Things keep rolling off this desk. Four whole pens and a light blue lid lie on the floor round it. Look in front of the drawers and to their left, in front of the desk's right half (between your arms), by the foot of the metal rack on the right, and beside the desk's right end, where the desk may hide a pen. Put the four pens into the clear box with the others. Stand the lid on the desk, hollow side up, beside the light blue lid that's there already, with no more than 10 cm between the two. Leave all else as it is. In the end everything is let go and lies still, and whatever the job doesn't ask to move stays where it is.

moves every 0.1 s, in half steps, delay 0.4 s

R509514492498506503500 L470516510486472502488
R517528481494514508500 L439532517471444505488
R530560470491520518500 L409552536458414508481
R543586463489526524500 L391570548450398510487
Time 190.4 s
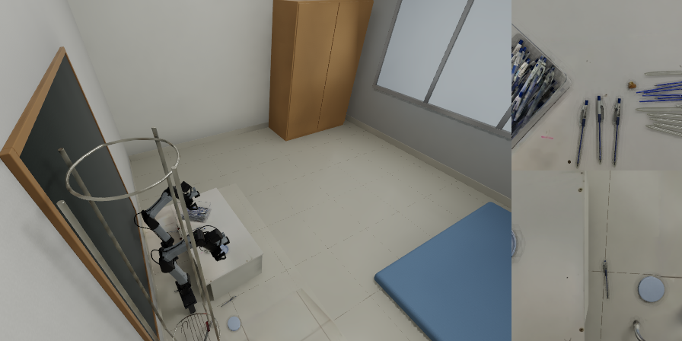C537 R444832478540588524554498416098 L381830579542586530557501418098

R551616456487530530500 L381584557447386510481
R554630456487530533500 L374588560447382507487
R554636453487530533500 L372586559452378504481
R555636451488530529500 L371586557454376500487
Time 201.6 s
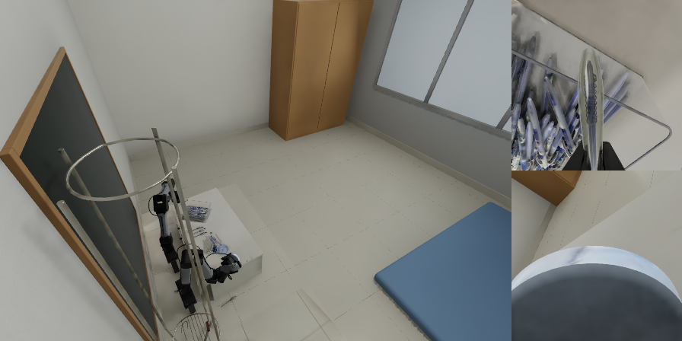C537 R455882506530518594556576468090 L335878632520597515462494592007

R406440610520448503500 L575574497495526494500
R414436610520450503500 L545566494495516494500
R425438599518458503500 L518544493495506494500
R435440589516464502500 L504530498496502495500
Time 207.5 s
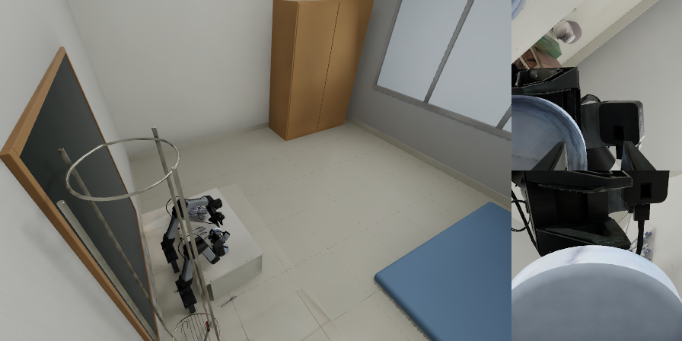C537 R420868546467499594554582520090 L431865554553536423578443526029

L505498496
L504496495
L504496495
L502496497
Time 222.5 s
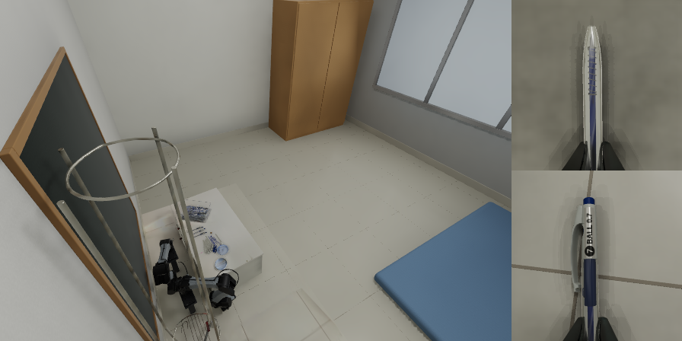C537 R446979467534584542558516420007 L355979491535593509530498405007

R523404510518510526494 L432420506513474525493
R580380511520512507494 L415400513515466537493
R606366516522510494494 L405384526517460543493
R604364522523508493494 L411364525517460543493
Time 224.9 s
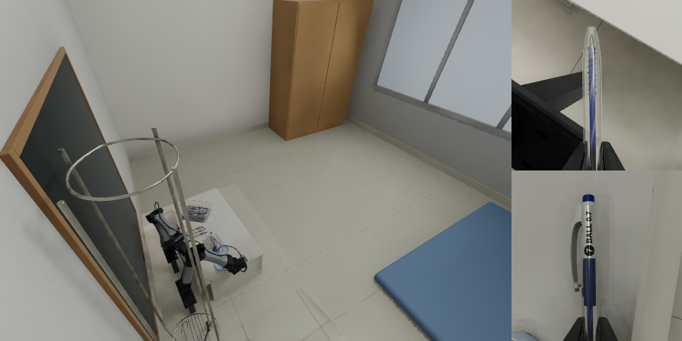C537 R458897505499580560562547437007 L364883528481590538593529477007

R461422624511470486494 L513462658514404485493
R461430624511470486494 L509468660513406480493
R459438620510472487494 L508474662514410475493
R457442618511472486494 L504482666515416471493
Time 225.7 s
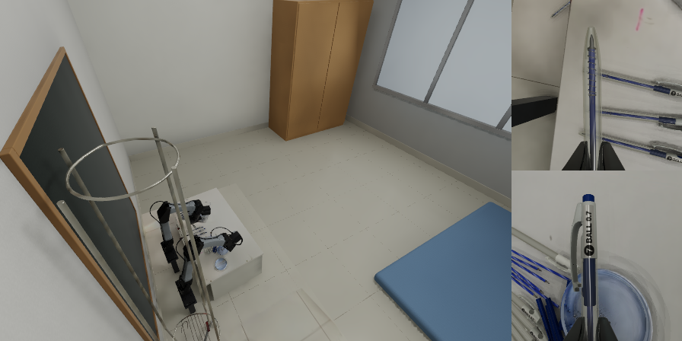C537 R440886537480580556579547461007 L369874580459590517567517572007

R470438598522482481494 L493542648515452477493
R483442578521488483494 L492554622512462484493
R495442566521492486494 L493562608510468487493
R504446551520496487494 L494566584506474492493
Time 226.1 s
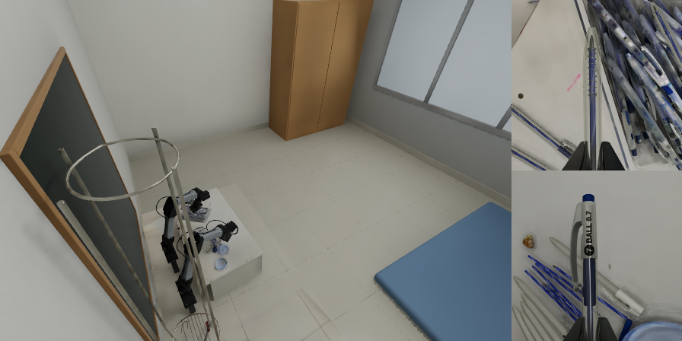C537 R430883553475581554586544474007 L367876609464593510536503593007

R510448540518498489494 L495564572505480494493
R510450533518498489494 L496556558504484495493
R510450533518498489494 L495546549505486496493
R510450533518498489494 L497532538506488495493
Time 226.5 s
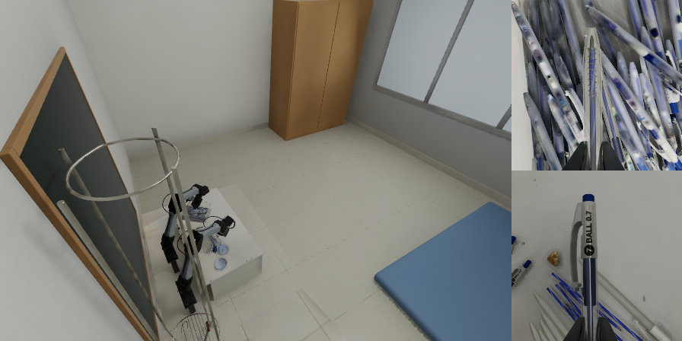C537 R426882560474580553588542479007 L363889627464593506518501598007

R510450533518498489494 L497524530505490496493
R508454529517498491494 L497510523506494495514
R506464522515498494494 L499502522506494495511
R503474512511498496494 L498494516506496495509
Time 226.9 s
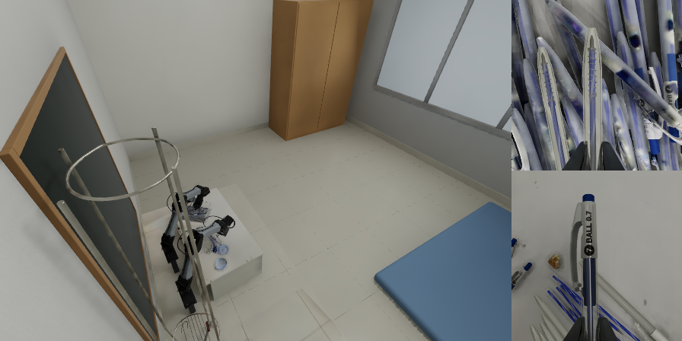C537 R427881561475580554589542480007 L363898632463593502513503599007

R502480507508500496494 L496494515504496495500
R499482504507500498494 L496494515504496495500
R499484502 L496494515504496495500
R496486499 L497496510504496495500
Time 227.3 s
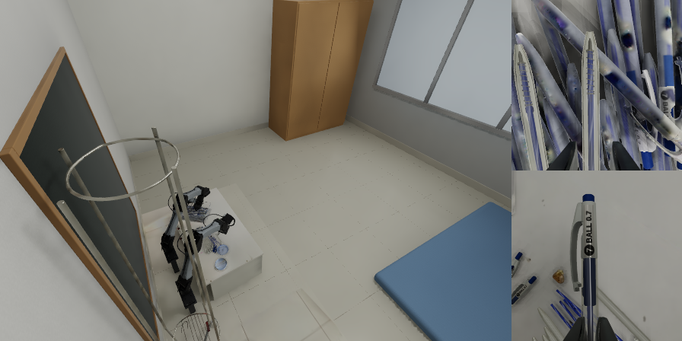C537 R428878563477578558590540482007 L363899633463593503512502599018

R494492498
R495498496 L504500501
R495504496 L506500499
R496508495 L506500499
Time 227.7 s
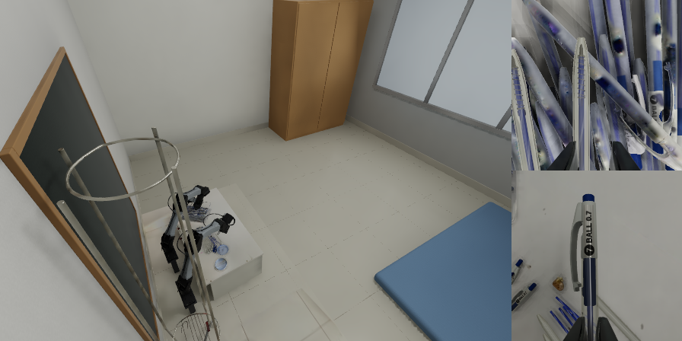C537 R428876564478577560590539483007 L362899635464593503510500599018

R498508496 L506500499
R498508496 L506500499
R498506496 L506500499
R498506496 L504500498
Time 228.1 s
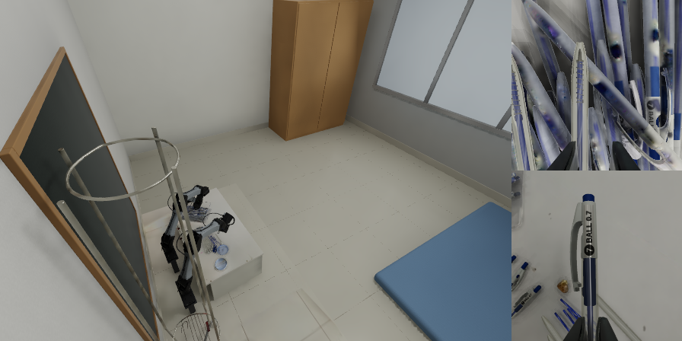C537 R428875564478577560591539484007 L362899635464593504510500599018

R498504499
hold
hold
hold
R481500525499494494494 L503488492493512492500
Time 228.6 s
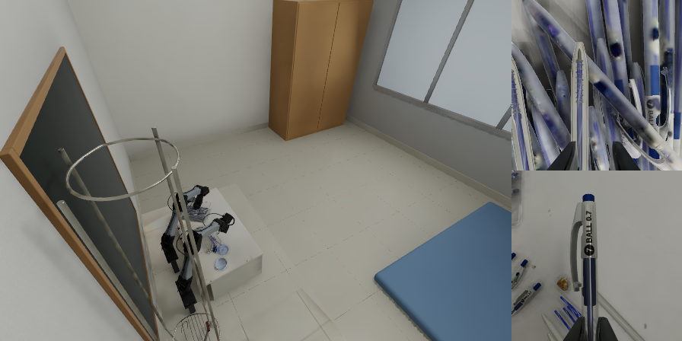C537 R428876564478577560590539483007 L362899635464593504510500600018

R461500551500490487494 L503474487487524485500
R432492596506482479494 L471438485487534477500
R421488631511480473494 L433400486492542474500
R415492654517482471494 L381376495502544474500
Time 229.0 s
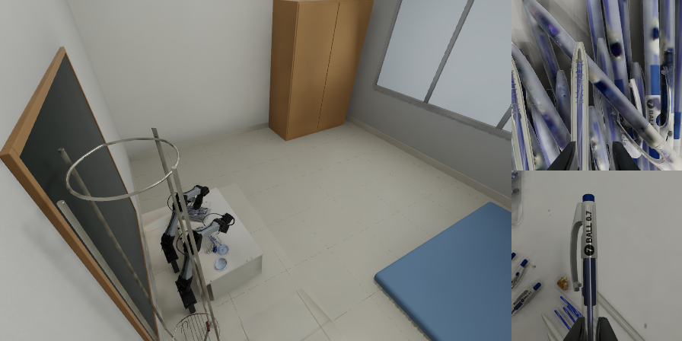C537 R427876564477577560590540484007 L362899635465594504510500599018

R418496661521484469494 L352368506511546476500
R418494661527490468494 L334396510517552481500
R418486664533494467494 L332428510518560486500
R413486660536500469494 L333476498518568493508
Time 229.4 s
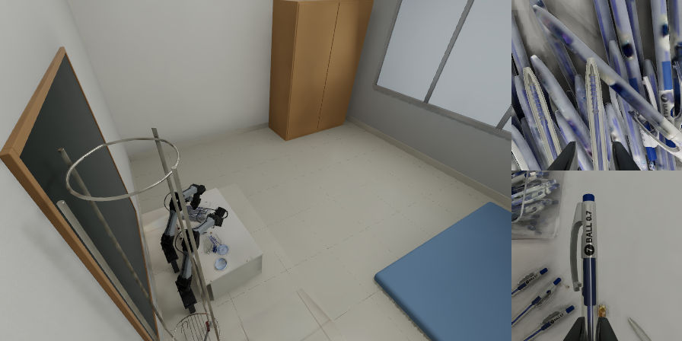C537 R410871581476575561595531500007 L355890633480598502524502597018

R412488659539502472494 L335502495518574499508
R410522641533502477494 L354544487515584504509
R412554622523502483494 L368568488514592508500
R436594584507504488494 L394598487512600511506
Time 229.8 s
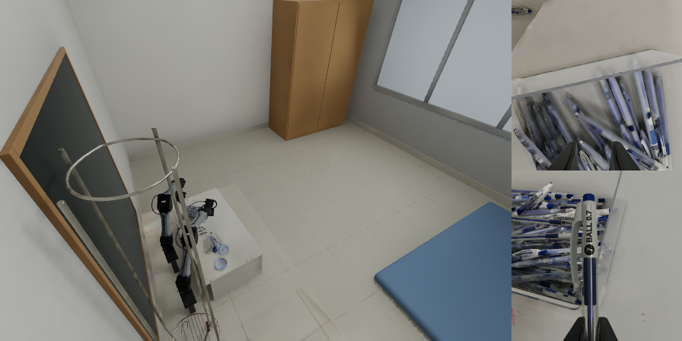C537 R390868605478568570597517515007 L326876633493599514539490592021

R456616557496504492494 L407612487515604514500
R491614528489506494494 L421628488517608518507
R513598515488508496494 L427646490517612521505
R524574508491510496494 L437656490518616529500
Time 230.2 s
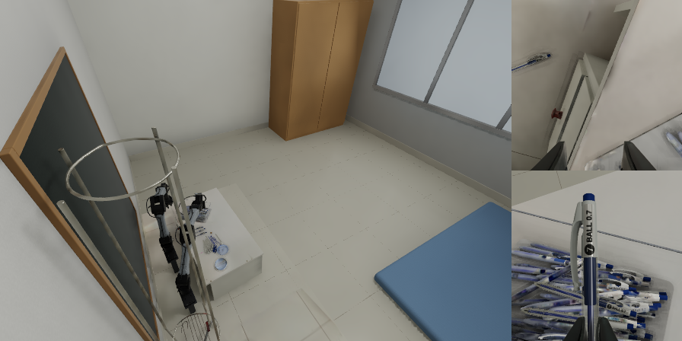C537 R370871623478560577597507523007 L303889625501599516566487574031

R524558508494510495494 L442656494522618534500
R523548510496508495494 L451652495521612541500
R523546510496508495494 L454650498522604547500
R523546510496508495494 L486654469508578536500
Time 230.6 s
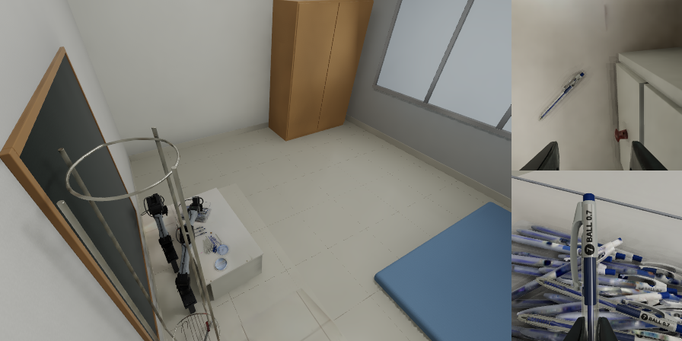C537 R366885624478565573597507523007 L293912616506598517593488535037

R523544510496508495494 L510658437492554524500
R521542509496508495494 L524626435485534513500
R521540509496508495494 L532594444482524507500
R518532509498506496494 L514548478491516506500
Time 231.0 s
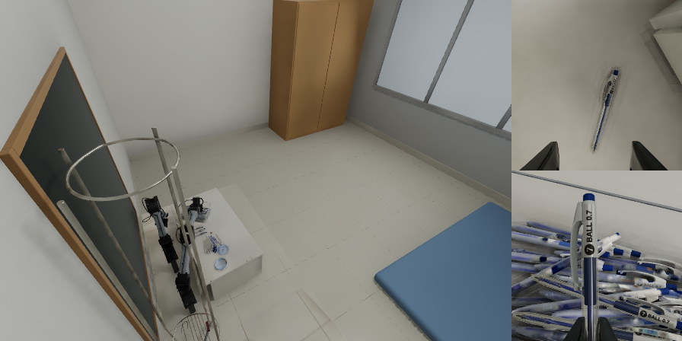C537 R367886624478565572597507523007 L292939608504598519599498488037

R517516508 L500520503497512508500
R510496507 L490508507500508507500
R502482507 L489508504500506507500
R501482506 L490508503498506506500
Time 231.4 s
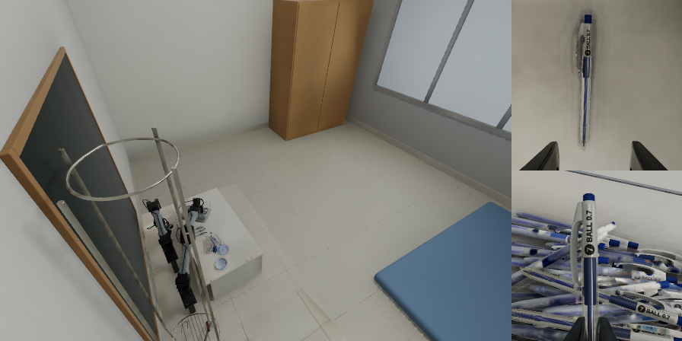C537 R368891625480568571598506521007 L298956596506599509597496476037

R500488503 L492508501496506505500
R500494500 L496508499496504505500
R500496500 L498506499
L501502496
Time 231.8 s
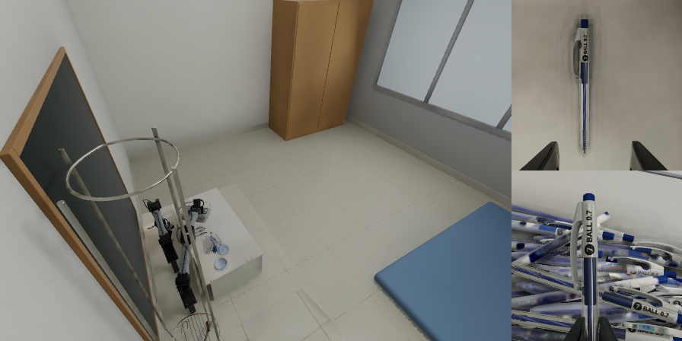C537 R368892625482567571598506520007 L298956597504599510597498475037

hold
hold
hold
hold
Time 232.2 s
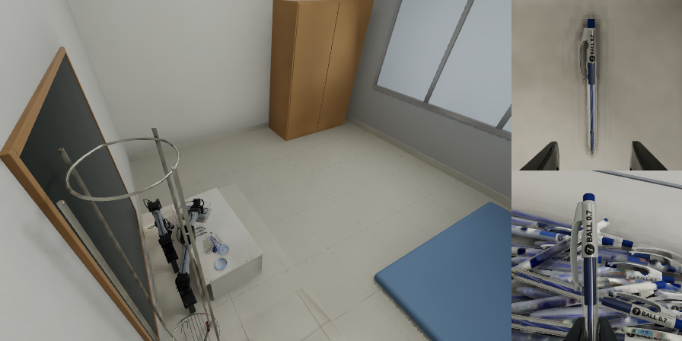C537 R368891626482567572598505520007 L297957597502600509596500473037

R501498498500500500514 L481516525514502505500
R501498498500500500512 L459530554527504513500
R501498498500500500510 L463566535522502511500
L476588509511500506500
L492590481500498497500
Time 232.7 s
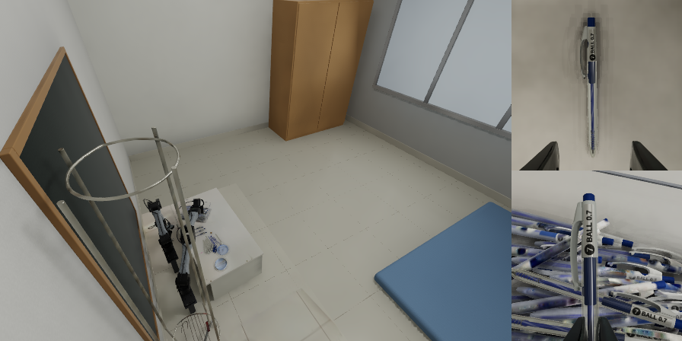C537 R368891626482567572598505520009 L297958597502600509596501473037

L501584468492496494500
L500556480495496494500
R500496500 L499536492498498496500
R500494500 L497514500
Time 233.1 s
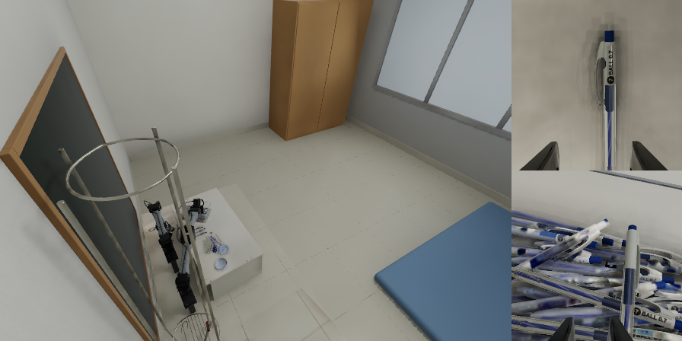C537 R368891626482567572598505520019 L295972597500599512596503471037

R500492500 L496504502
R500494500
R500492500
R500492500
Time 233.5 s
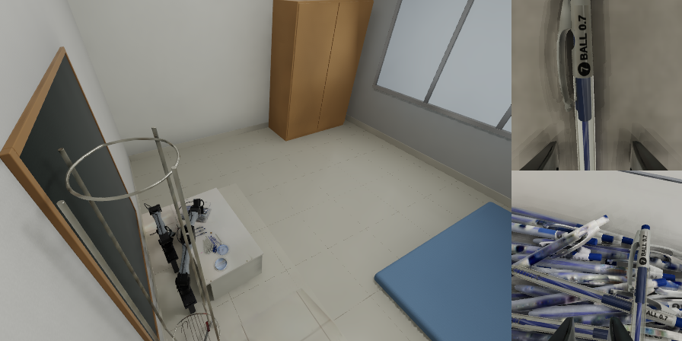C537 R368892625482567572598506520019 L296979594503600507596500472037

R500494500
R500494500
R500494500
R500494500
R500494500 L496500502
R500494500
R500496500
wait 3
L496500502503498500462
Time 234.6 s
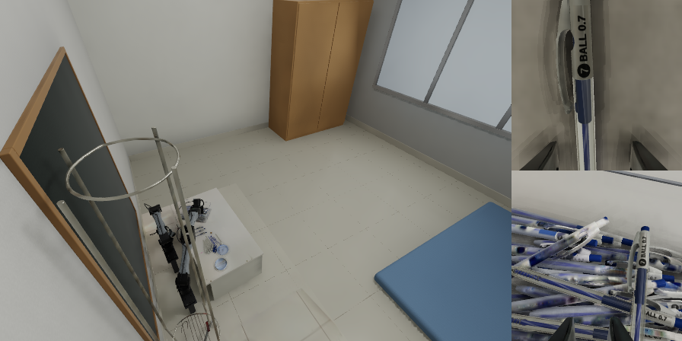C537 R368891626482567572598505520019 L296979594503600507596500471037

L496500502503498500462
L497500500503498500484
L497502500503498500493
L500502500501498498493
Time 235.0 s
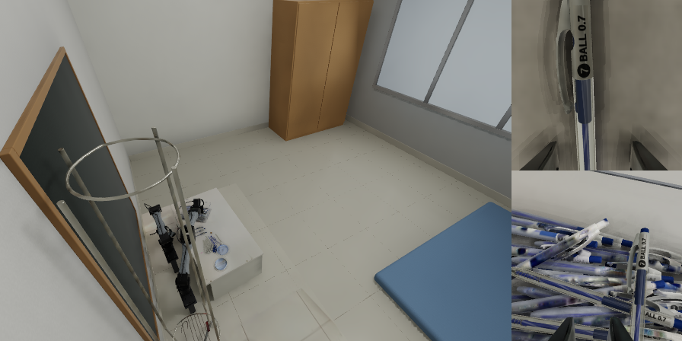C537 R368891626482567572598505520019 L296979594503600507596500471016

L503502500501498498493
hold
hold
hold
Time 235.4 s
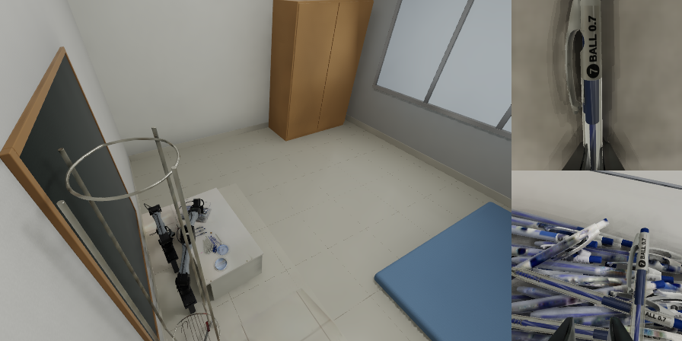C537 R368891626482567572598505520019 L295979594502600508596500472007

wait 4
L502500497
R498476509507500500500 L535476451476488479493
R499450517517500501500 L567450405452478458493
R502434511516500502500 L560398415448466456493
R505418504513500503500 L536348449455460463493
R520420470498500503500 L503310502472460481493
R535434441482502507500 L487300533482462491493
R562448402466506509500 L491302536485466496493
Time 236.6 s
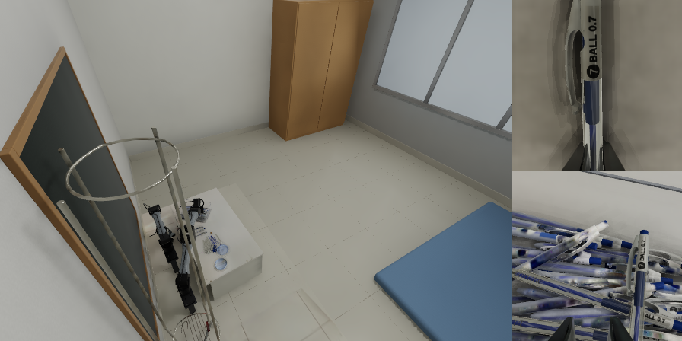C537 R368888626482565574598505520019 L302974585517598493597482484007

R581468373454510510500 L497308528485468496493
R594492353446516512500 L506312525490478497493
R597510343445518513500 L512312527494484501493
R591522338443520515500 L525310534502502504493
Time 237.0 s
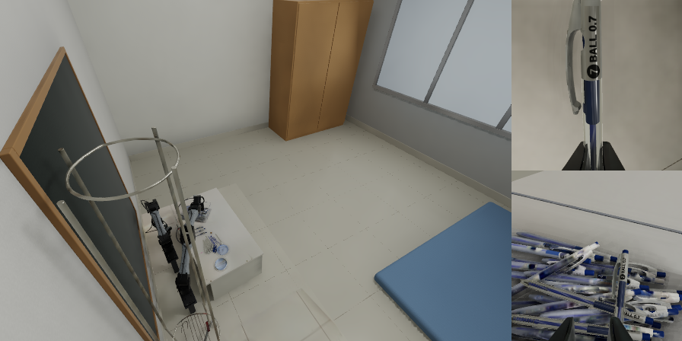C537 R374876621483566573598506518019 L298949592521598493598479500007

R583526335444520518500 L532310537508514506493
R580522335448522518500 L547314541516532509493
R577520333451524518500 L557318541519546512493
R576518331454528518500 L577326541522568514493
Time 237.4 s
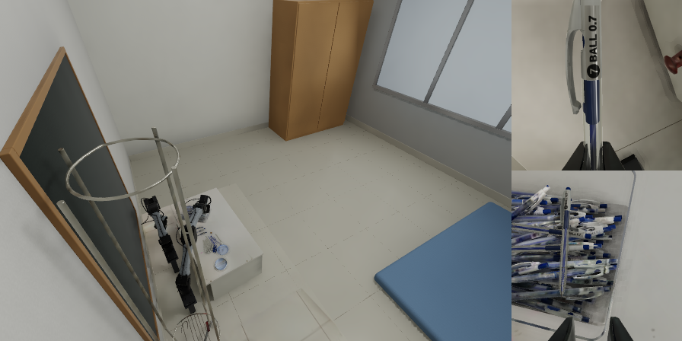C537 R393870600488580558599513503019 L296923600519598497598481509007

R575514336457530517500 L590332541523586515493
R573514335459532517500 L611352536524604518493
R573514335461534518500 L625368535525616519493
R573516332462538517500 L641402530523624520493
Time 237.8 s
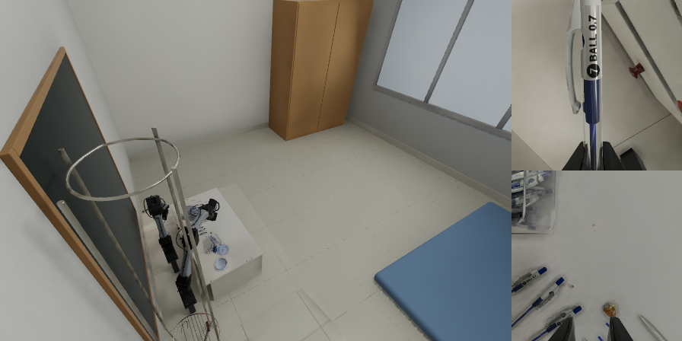C537 R410871575491591541597517484019 L304897610514599507598487487007

R573516332465540513500 L649426528520628520493
R571516331466542512500 L649462528518624519493
R569514331469542511500 L647494532515620519493
R569512331471544508500 L625544525505598519493
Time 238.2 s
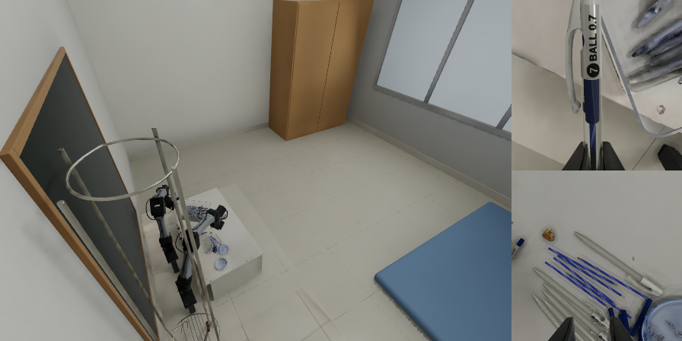C537 R426870551492595529590519462019 L324880619513598513577498437007

R566514331474546508500 L605574520499580517493
R564514330478548503500 L565576514499552514493
R563512332479548501500 L536568509499534512493
R563510332482550497500 L509544494500518510493
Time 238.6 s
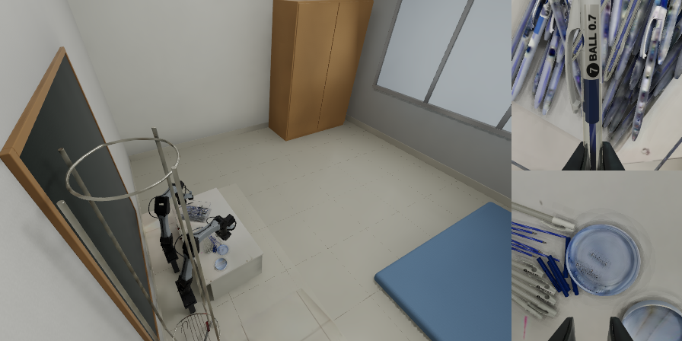C537 R442870526496598520577516438019 L350880623515598510527506404007

R565510336485550493500 L493532477496510509493
R561510338484550491500 L490514477497508508514
R561508340487548487500 L493500490501506506511
R548508355490544490500 L493474477492504507509
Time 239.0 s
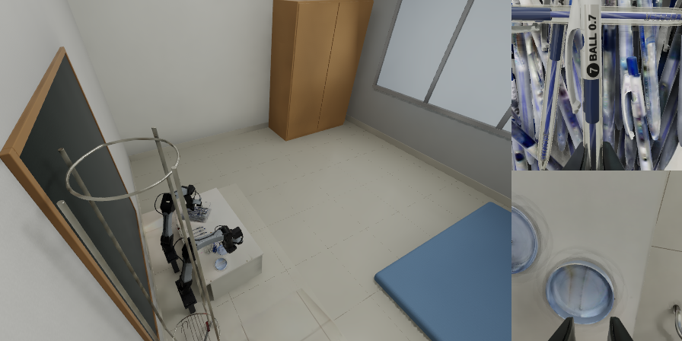C537 R456870499503599513556509417019 L359895624512599501506501400007

R533508367490540493500 L488458456480502507500
R514510405494528498500 L493426477489500504500
R501512436496518502500 L500398510503498500500
R493514472498508506500 L499384514514500498500
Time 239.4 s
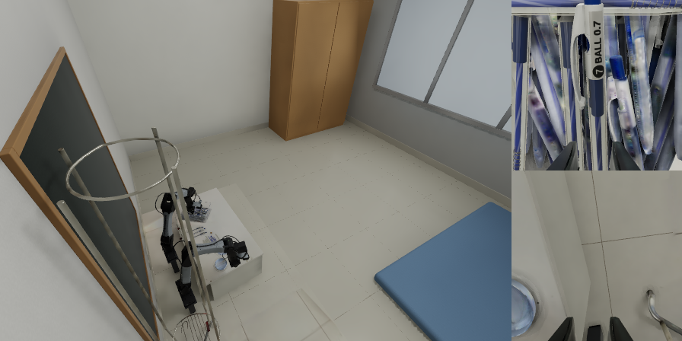C537 R467870472514599505529501404019 L358898621511599498505498400018

R490512493500502507500 L491380498518500499500
R490512500500500507500 L478406446508502503512
R490512500500500507500 L469418411504506505512
R490512503500500507500 L468438403501506506507
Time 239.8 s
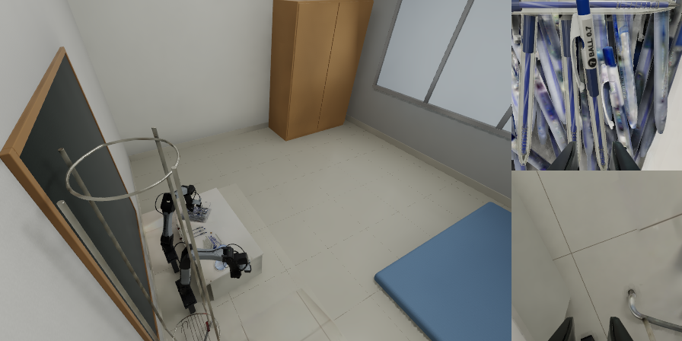C537 R470869458518598501514499401019 L359887623511599499505498400018

R490512503500498507500 L471460410497506508500
R489512502500500507500 L481472443498506506500
R490512500500500507500 L487478467501504506500
R492510501498500506500 L490478480502504504500
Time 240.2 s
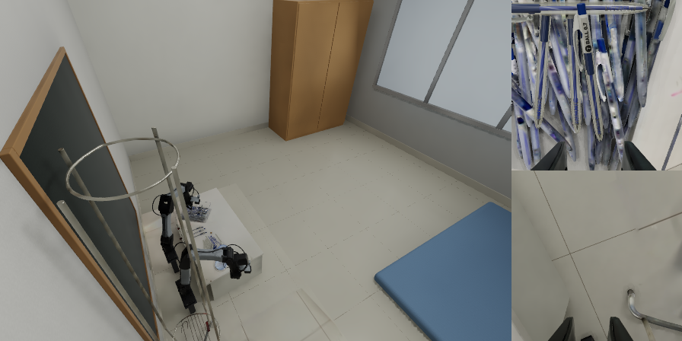C537 R470869457518598501514499401019 L356878615512599501504500400029

R494508501 L491476483504504505500
R497506500 L492476484504504505500
R497506500 L492476484504504505500
R499506502 L491478486505504504500
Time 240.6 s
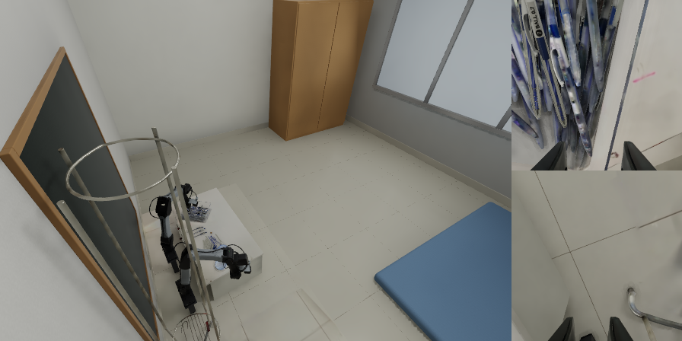C537 R469870457516599501514499401019 L355878610511599498504498400030

R500504503 L493484490
R500504503 L495492494
R500504503 L500500497
R502504501
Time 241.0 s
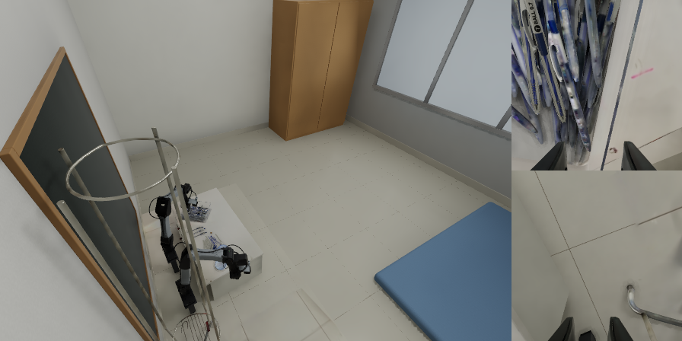C537 R469870457516599500514498401019 L354876609510600500504499400030

L502504501
L503504502
L503504502
L503504502
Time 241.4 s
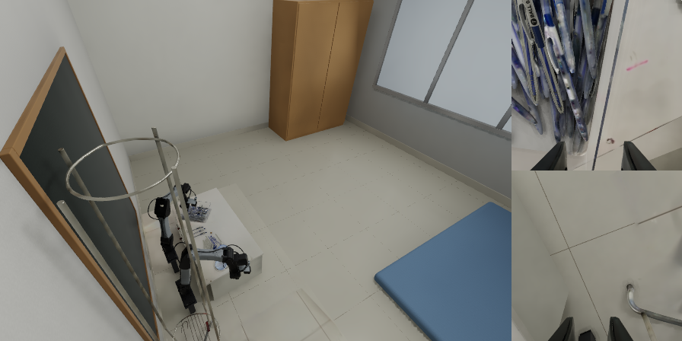C537 R469870457515599500514498401019 L353875608509600500503500400030

L503504502
L503502502
L503502502
L502502501
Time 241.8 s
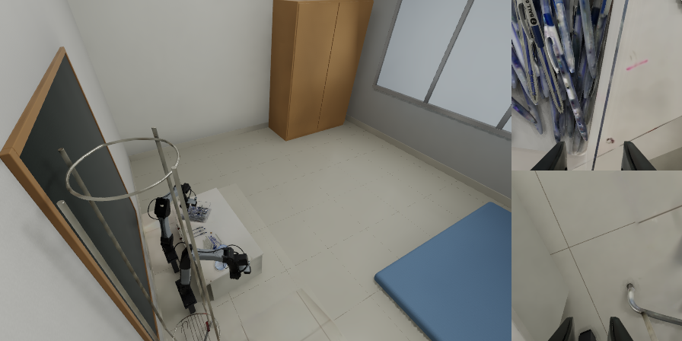C537 R469871457515599500514498401019 L353875608509600500502500400030

L500502503
hold
hold
hold
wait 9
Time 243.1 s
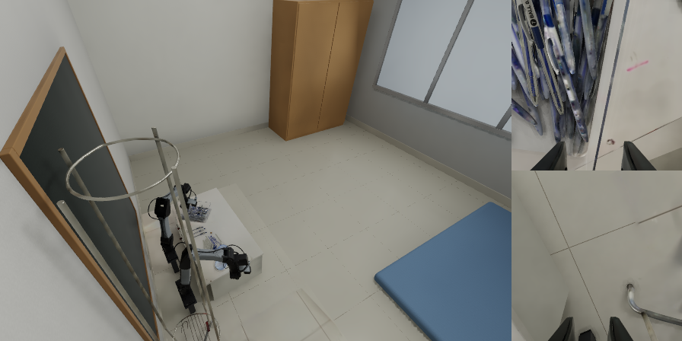C537 R469871457515599500514498401019 L353875608509600500502500400030

hold
hold
hold
hold
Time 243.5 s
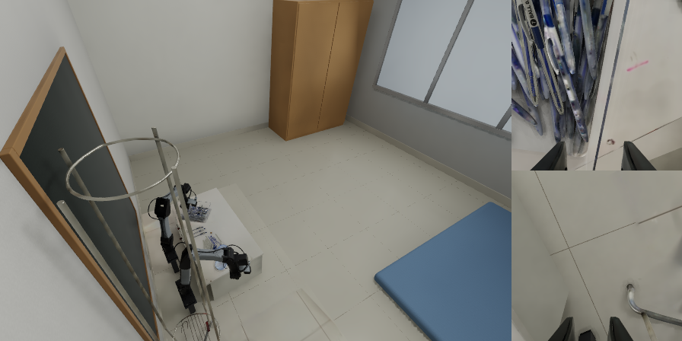C537 R469871457515599500514498401019 L353875608509600500502500400030

hold
hold
hold
hold
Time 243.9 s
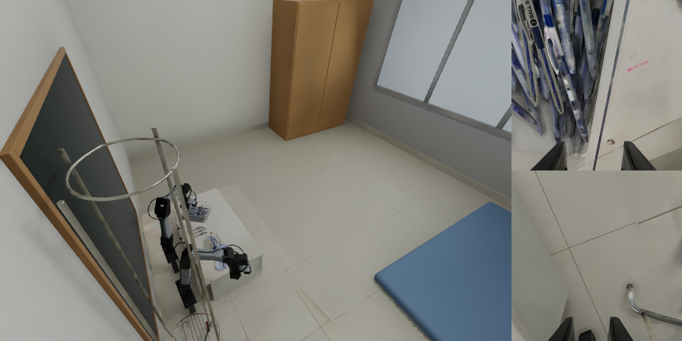C537 R469871457515599500514498401019 L353875608509600500502500400030

done
